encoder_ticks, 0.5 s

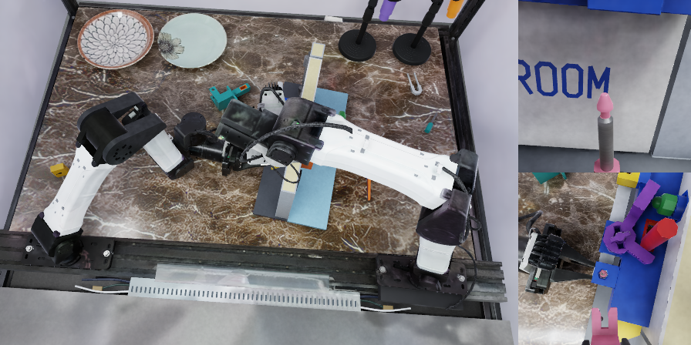R joints 74 110 112 -78 27 61, 202 -42 225, 48 5 -87, 10 -99 0, 15. L joints -44 140 55 78 55 -1, 246 -26 43, -15 -99 -5, -98 15 10, 12. Camera -156 -26 926, 39 1 -92, 6 -100 2
2895,3296,3317,1157,2355,2747,15,1551,3636,2678,2932,2674,2041,12

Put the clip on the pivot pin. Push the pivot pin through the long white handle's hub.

2895,3296,3317,1157,2355,2747,0,1551,3619,2680,2972,2674,2058,0
